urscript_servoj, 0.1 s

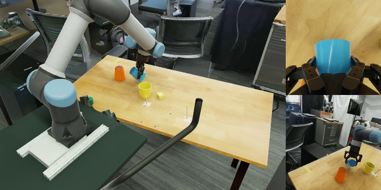R joints -187 -47 94 -124 -81 37, 620 95 64, -19 17 -97, -70 -71 1, 67. Camera -427 -711 909, 64 47 -61, 59 -81 0
servoj([-3.2649, -0.8285, 1.6379, -2.1675, -1.4201, 0.6422])
rq_move(54)

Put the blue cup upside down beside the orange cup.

servoj([-3.3048, -0.7870, 1.5127, -1.8803, -1.2879, 0.5654])
rq_move(174)
